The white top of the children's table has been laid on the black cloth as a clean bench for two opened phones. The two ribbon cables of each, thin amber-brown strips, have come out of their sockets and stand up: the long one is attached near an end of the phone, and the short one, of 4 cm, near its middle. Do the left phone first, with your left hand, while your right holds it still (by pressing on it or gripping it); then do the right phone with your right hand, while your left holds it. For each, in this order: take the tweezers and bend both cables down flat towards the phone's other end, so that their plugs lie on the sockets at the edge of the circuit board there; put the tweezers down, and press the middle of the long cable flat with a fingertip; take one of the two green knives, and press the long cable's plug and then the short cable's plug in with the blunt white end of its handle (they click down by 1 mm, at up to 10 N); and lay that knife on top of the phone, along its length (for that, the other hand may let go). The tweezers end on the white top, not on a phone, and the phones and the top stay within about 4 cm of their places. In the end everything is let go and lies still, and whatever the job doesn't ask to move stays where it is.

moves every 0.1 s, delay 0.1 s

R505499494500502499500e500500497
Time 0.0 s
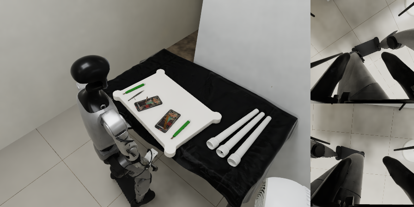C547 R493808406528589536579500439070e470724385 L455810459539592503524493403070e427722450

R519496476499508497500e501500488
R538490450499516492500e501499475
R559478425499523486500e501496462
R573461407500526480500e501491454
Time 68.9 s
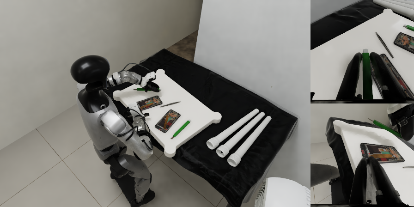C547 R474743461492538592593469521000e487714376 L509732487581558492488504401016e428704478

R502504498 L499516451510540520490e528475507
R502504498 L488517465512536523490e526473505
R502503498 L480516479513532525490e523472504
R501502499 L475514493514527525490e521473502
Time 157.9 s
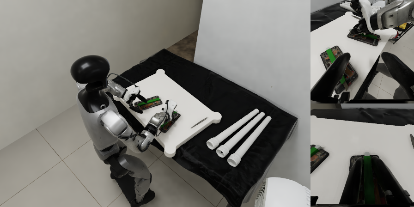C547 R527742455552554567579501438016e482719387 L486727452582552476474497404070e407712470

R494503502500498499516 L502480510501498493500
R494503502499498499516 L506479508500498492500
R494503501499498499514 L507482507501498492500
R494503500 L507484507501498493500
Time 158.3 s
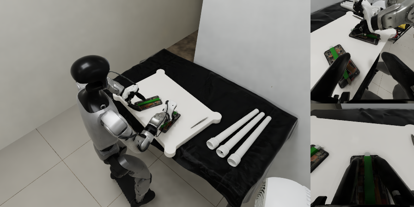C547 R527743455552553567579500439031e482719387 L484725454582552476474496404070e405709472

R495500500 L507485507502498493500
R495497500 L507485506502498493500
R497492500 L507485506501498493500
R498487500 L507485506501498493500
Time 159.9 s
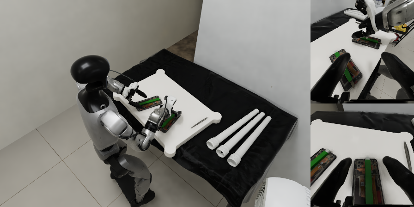C547 R526734455551555567580499440069e484718388 L486721455585547477474499403070e404707474

R500490502 Le499494505
R500491502
R499492502
R499492502
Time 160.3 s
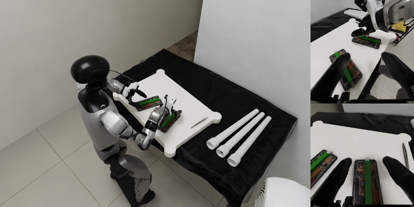C547 R526732455551555566580499440069e484717388 L486721455585547477474499403070e404706475

R499492502
R500492502
R500492502
R500492502
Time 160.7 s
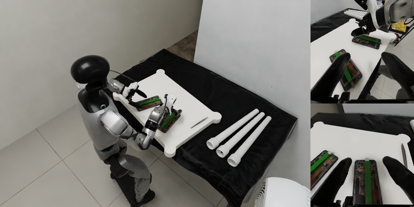C547 R526731455551555566580499440069e485717389 L486721455585547477474499403070e404706475

R500492502
R499493502
R499493502
R499492503 Le500495504
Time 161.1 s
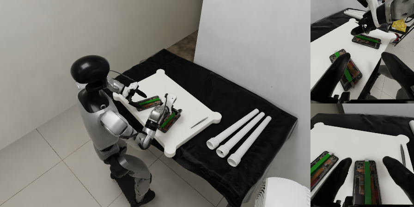C547 R526730455551555566580499440069e485717389 L486721455585547477474499403070e404705475

R499493503 Le500494504
R499494502
R500495502
R500495502
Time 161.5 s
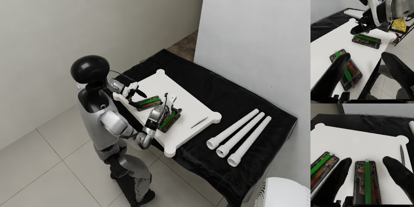C547 R526729455551554566580499440069e485716390 L486721455585547477474499403070e404704476

R500496502
R500497502
R500497501
R500498501
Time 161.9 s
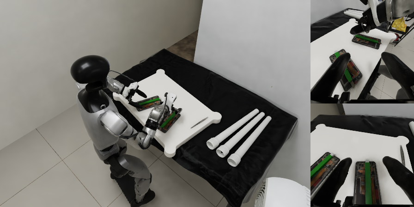C547 R526728455551554567580499440069e485716390 L486721455585547477474499403070e404704476

hold
hold
hold
hold
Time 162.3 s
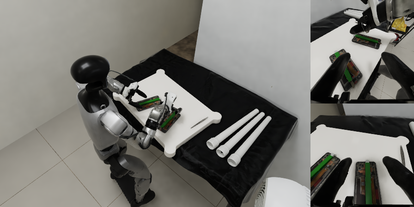C547 R526728455551554567580500440069e485716390 L486721455585547477474499403070e404704476

hold
hold
hold
hold
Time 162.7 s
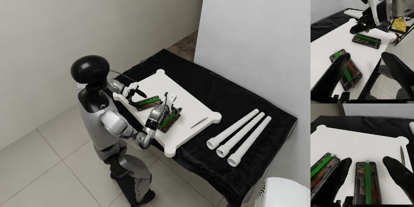C547 R526728455551554567580500440069e485716390 L486721455585547477474499403070e404704476

hold
hold
hold
hold
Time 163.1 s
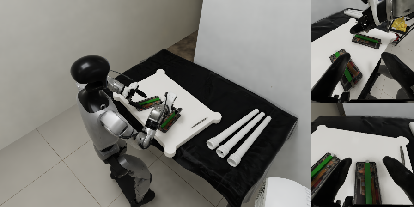C547 R526728455551554567580500440069e485716390 L486721455585547477474499403070e404704476

done
